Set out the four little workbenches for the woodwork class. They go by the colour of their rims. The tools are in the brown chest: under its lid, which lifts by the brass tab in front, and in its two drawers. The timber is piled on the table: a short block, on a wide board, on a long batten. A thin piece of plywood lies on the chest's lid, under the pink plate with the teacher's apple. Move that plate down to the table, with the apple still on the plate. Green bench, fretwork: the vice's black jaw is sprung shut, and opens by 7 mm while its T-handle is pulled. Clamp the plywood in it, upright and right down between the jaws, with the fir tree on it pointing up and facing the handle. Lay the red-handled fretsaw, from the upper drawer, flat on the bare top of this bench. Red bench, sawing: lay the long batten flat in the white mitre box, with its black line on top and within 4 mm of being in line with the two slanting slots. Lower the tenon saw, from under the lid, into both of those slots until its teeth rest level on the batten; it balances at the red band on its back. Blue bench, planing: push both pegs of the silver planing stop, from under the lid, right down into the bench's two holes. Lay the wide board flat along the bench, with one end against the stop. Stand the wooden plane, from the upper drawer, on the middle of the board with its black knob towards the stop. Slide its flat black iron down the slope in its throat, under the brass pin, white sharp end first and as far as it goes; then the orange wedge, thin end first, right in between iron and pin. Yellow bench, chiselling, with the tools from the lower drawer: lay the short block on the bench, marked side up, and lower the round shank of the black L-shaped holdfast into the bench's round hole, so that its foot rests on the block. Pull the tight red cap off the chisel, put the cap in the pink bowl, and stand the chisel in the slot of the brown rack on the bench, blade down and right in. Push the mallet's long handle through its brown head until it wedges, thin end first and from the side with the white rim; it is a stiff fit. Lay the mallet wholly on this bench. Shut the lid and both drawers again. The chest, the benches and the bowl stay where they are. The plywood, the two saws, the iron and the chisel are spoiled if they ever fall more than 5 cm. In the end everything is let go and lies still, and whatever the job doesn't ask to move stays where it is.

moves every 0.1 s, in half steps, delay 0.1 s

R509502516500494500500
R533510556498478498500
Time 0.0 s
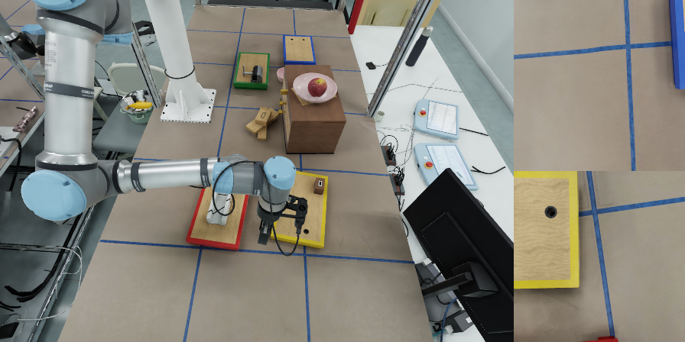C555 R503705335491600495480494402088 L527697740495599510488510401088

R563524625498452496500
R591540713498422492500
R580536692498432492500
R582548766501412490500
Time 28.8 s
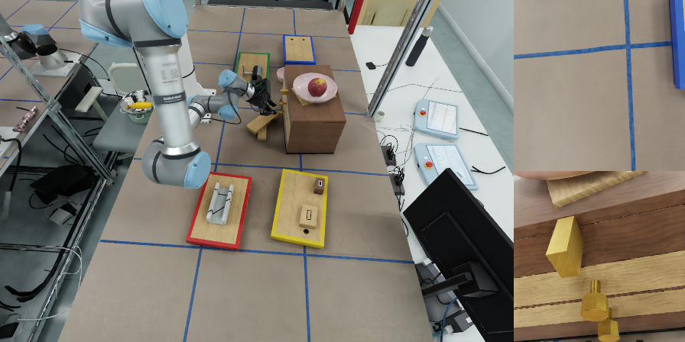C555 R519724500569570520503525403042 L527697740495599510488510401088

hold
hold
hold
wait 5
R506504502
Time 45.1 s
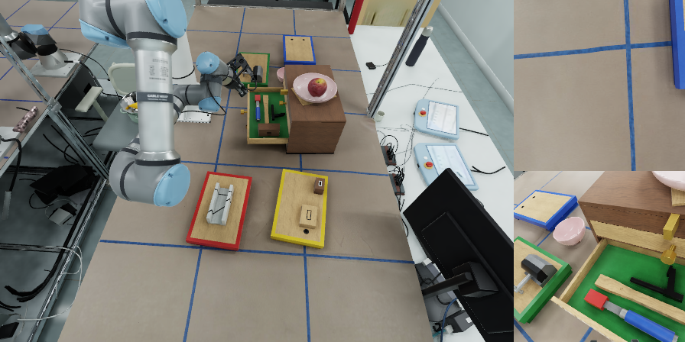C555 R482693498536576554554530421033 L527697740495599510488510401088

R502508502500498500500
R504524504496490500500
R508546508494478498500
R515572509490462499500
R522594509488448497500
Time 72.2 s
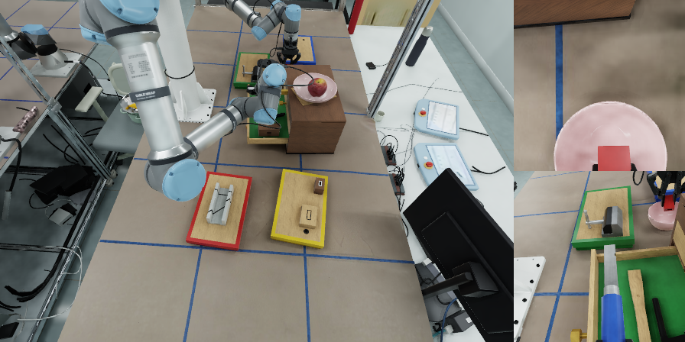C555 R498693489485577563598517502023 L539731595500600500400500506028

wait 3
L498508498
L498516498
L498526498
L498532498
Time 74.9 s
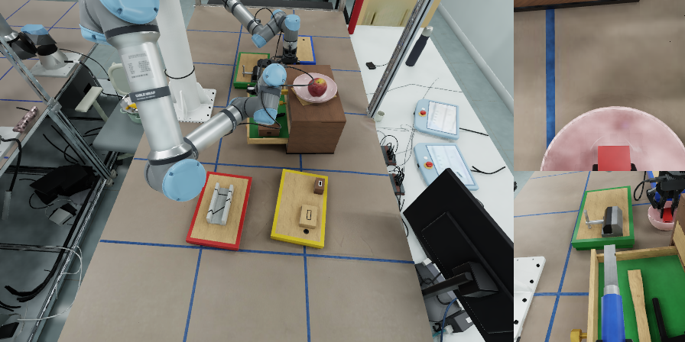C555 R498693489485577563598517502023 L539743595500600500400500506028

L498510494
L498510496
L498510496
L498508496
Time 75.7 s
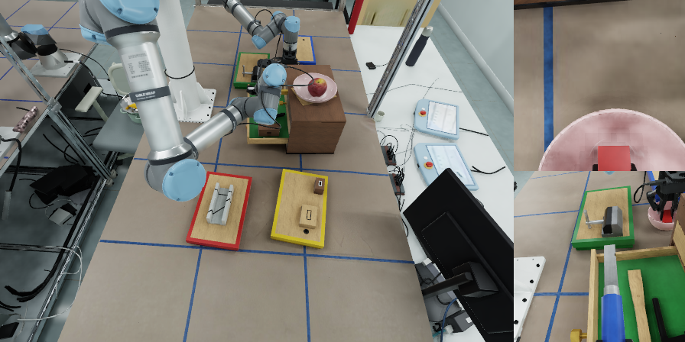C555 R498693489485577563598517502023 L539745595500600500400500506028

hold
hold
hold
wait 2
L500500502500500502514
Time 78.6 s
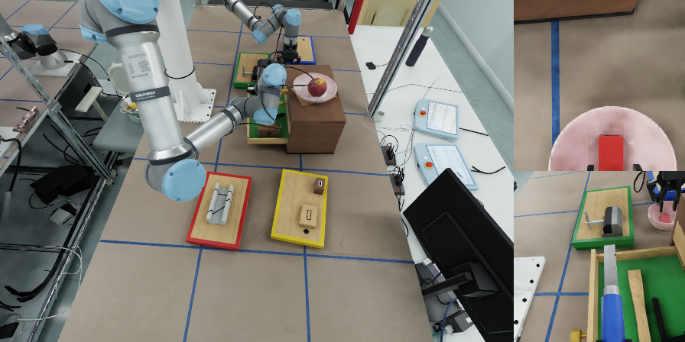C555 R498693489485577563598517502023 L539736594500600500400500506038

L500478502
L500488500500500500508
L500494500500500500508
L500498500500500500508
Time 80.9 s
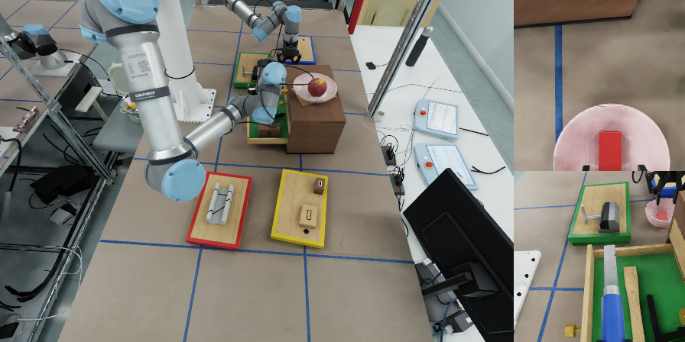C555 R501694488488579560599512503023 L539733594500600500400500506046

R567510412461486450490
R568508390453480448490
R563504370447476449490
R556500355441470453490
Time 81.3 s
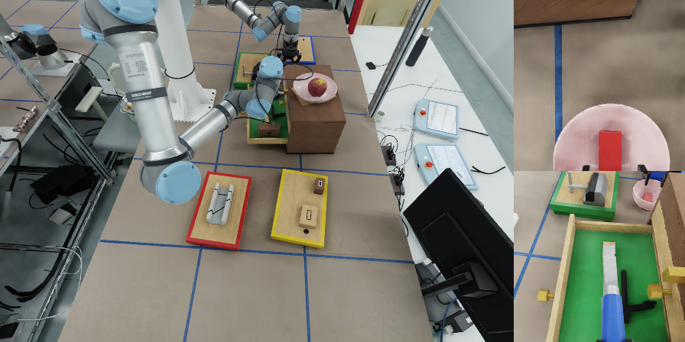C555 R508695479502588547599493508023 L539733594500600500400500506046

R546492343438468457490
R534486340436466463490
R524482343436466469490
R514478355441468477490
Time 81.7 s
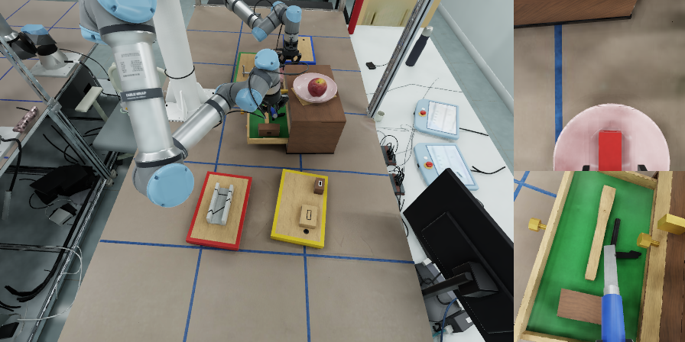C555 R514695461515596525595479524023 L539733594500600500400500506046

R508478377451472485490
R503482406463480490490
R501486438476486493490
R500490464486492497490
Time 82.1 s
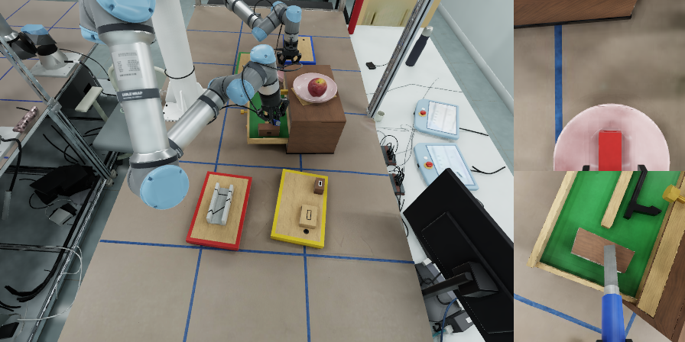C555 R515693446520598507589479540023 L539733594500600500400500506046

R501494480492496498490
R501496490
R502496494
R502496496
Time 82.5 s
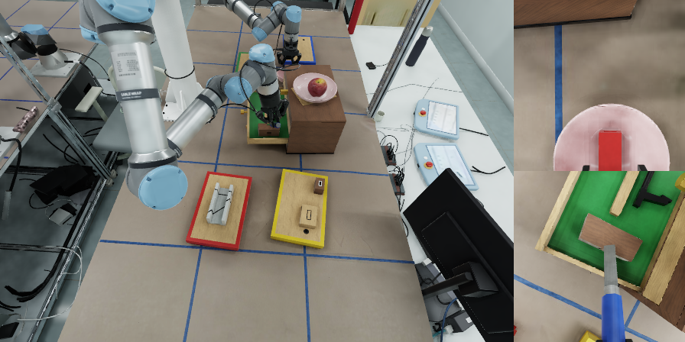C555 R515693443521598503588480543023 L539733594500600500400500506046

R502496498
hold
hold
R508502496500498496490
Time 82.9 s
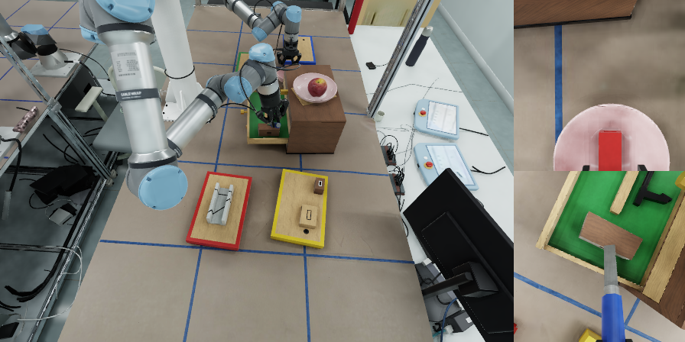C555 R515692443521598502588480543023 L539733594500600500400500506046

R531508480493490490490
R562516459485478479490
R598524429472464469490
R633526401462452458490
R658524376449442453490
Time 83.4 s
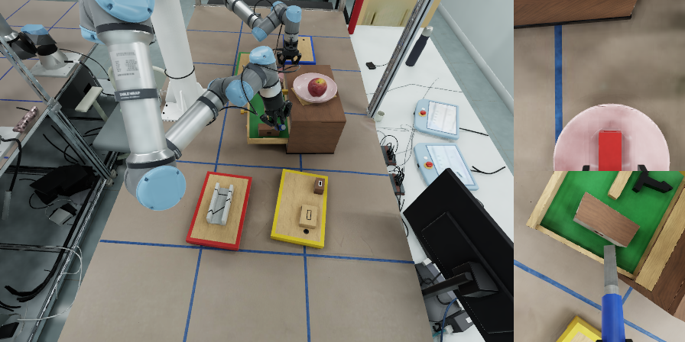C555 R522693438529596499582476551023 L539733594500600500400500506046

R671516355439436447490
R672506339429436446490
R663496331423438448490
R645486332423446452490
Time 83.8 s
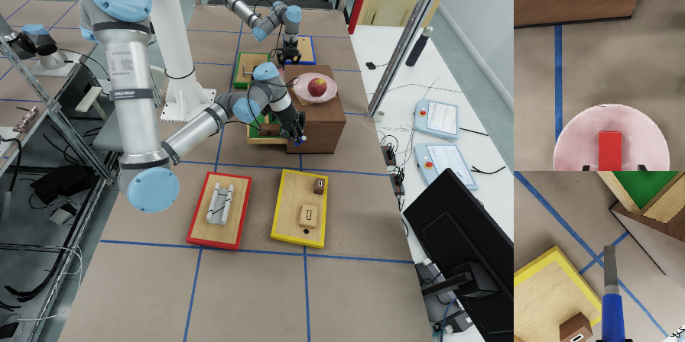C555 R542695422550586488561475576023 L539733594500600500400500506046

R622480343426454460490
R595478365436464467490
R567480398451474477490
R540488432467484484490
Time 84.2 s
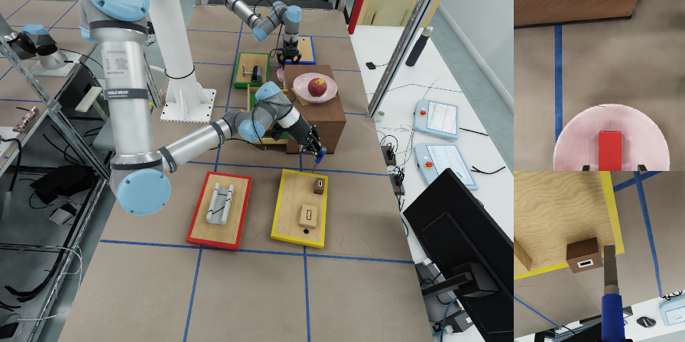C555 R558693404568569477540492591023 L539733594500600500400500506046

R522494459480492491490
R511498477490496495490
R505500488
R502502494
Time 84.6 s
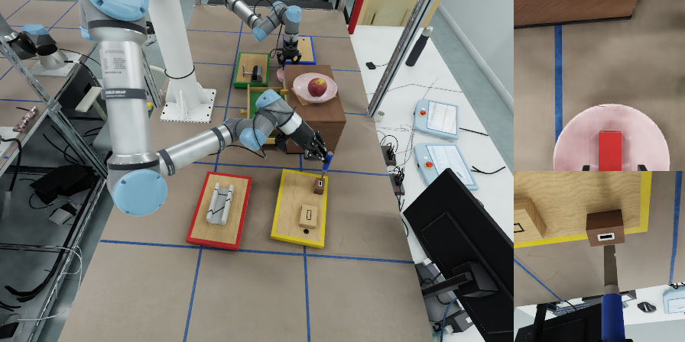C555 R561692398573563473535500594023 L539733594500600500400500506046

R500504496
hold
hold
hold
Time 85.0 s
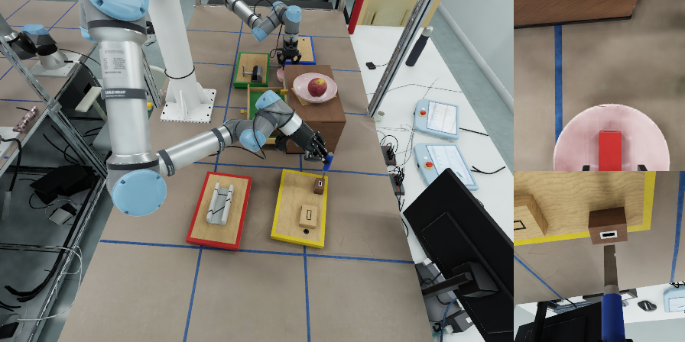C555 R562692397573562473535500594023 L539733594500600500400500506046

hold
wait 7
R502502500500500502490
R502506500
R504510500500500504490
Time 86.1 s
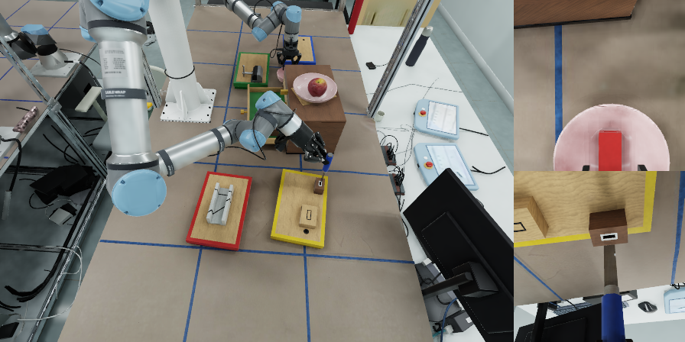C555 R561692397573563473535500594023 L539733594500600500400500506046

R504512498
R504514496
R504512496500500502490
R504510494
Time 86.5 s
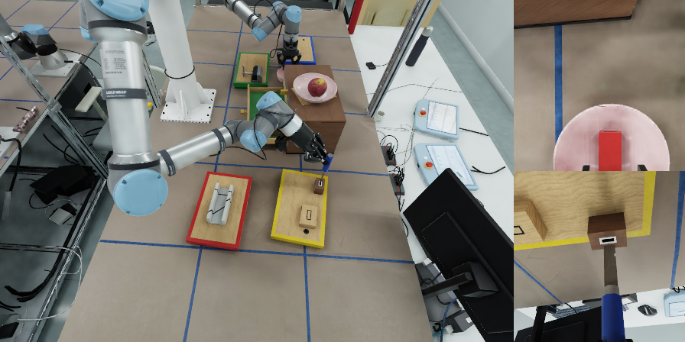C555 R562694397572564473535500594023 L539733594500600500400500506046

R504510496
R504508496
R504508498
R502508498500500502490
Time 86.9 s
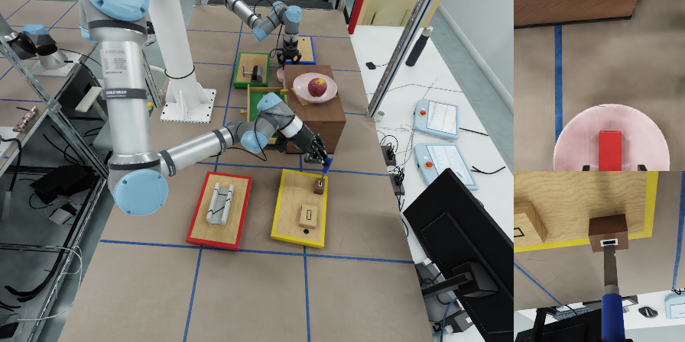C555 R562695397572564473535501594023 L539733594500600500400500506046

R502508500
R502508500
R502508498
R502508498
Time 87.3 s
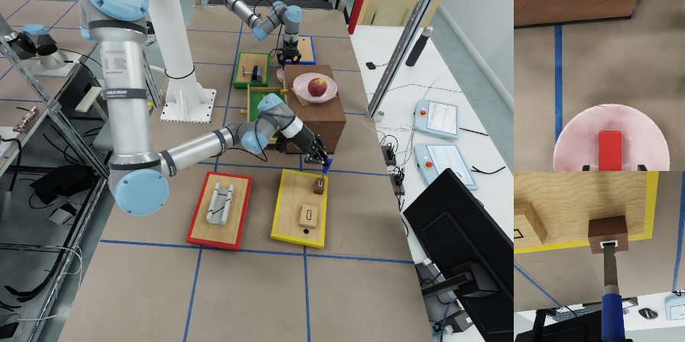C555 R562696397571565473535501594023 L539733594500600500400500506046

R502510498
R500510498
R500510500
R500508500
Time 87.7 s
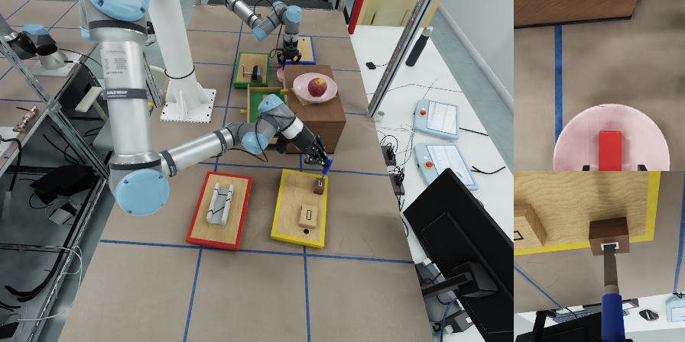C555 R562697397571565473535501594023 L539733594500600500400500506046

R500506500
R500504498
hold
hold
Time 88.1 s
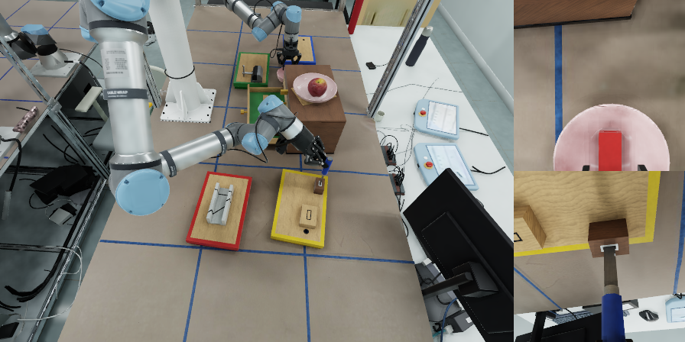C555 R562698397571565473535501594023 L539733594500600500400500506046

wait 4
R500510500
R500520500
R500532500
R500538500
R500540500
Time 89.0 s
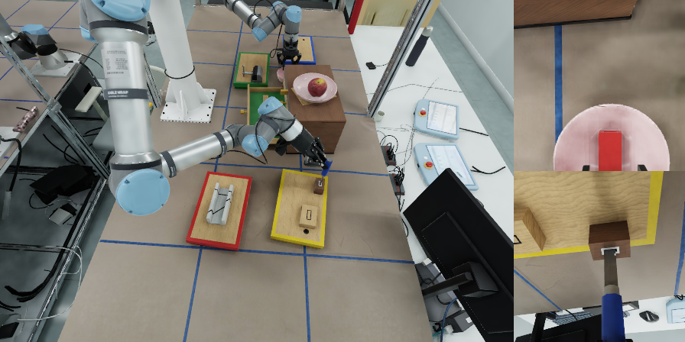C555 R562700397571565473535501594023 L539733594500600500400500506046

R500538500
R500536502
R500534502
R500530502
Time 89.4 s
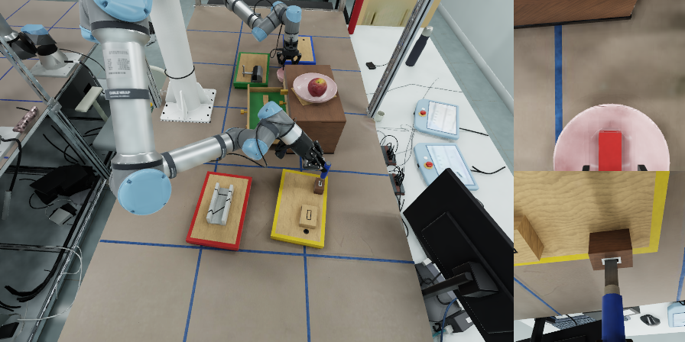C555 R562704396571565473535501594023 L539733594500600500400500506046

R500528502
R500526502
R500522502
R502520502
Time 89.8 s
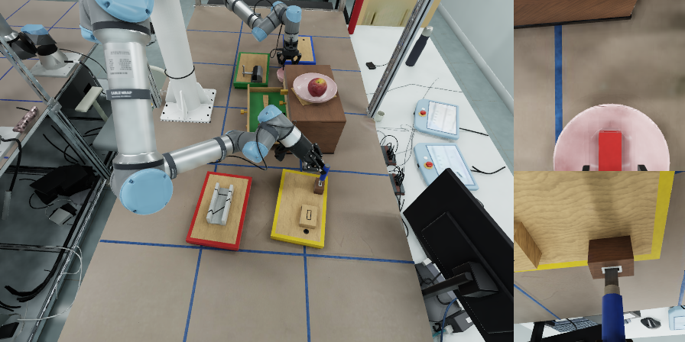C555 R562708396571565473535501594023 L539733594500600500400500506046

R502518502
R502516502
R500514502
R500512502
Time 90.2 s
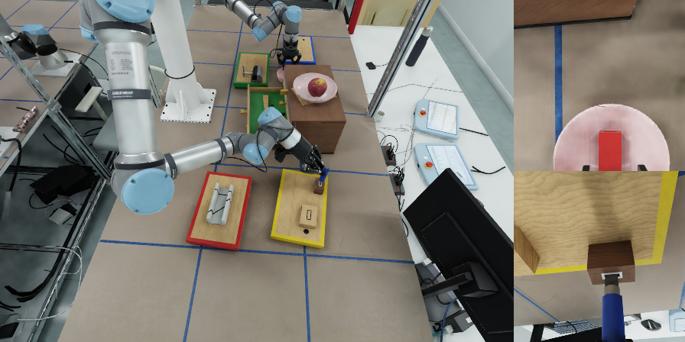C555 R562710396571565473535501594023 L539733594500600500400500506046

R500512502
R500512502
R500510502
R500510502
